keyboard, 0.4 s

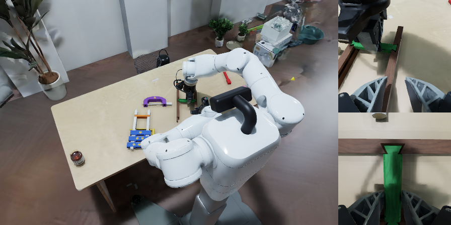R 122 1069 945, -2 100 1, 2 -1 100, 22. L 177 1035 850, -11 66 74, 99 0 15, 24. Camera 1099, 0 78 62, 100 0 0

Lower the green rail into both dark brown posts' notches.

R> f11 x22 L> x1
